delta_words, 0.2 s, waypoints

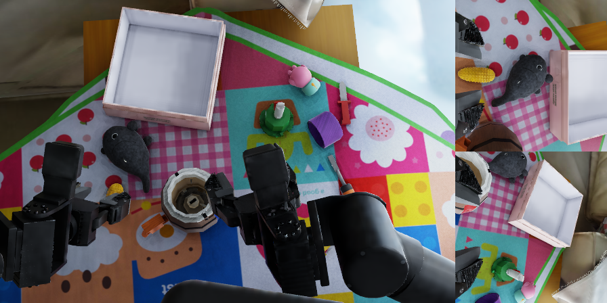R 21 961 198, -24 75 62, 95 7 29, 56. L -209 1027 172, 16 89 43, 97 -7 -21, 42. Camera 1115, 0 97 23, 100 0 0

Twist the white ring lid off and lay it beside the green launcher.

R left 27 up 2 near 19 tipnear 3 ccw 6 tipright 2 open 11 L left 3 up 10 near 10 tipaway 5 cw 6 tipright 2 open 1
